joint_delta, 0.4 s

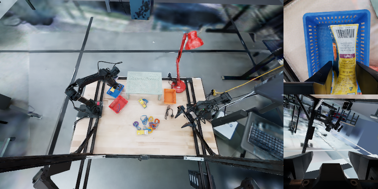R joints 24 5 0 4 -14 -19, -127 -249 198, -59 81 -2, -76 -56 -32, 79. L joints 51 84 58 -57 -1 -12, 205 282 115, 11 -6 -99, -49 -87 0, 27. Camera -307 26 1043, 43 0 -90, 1 -100 0

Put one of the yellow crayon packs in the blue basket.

L493554394663496485474
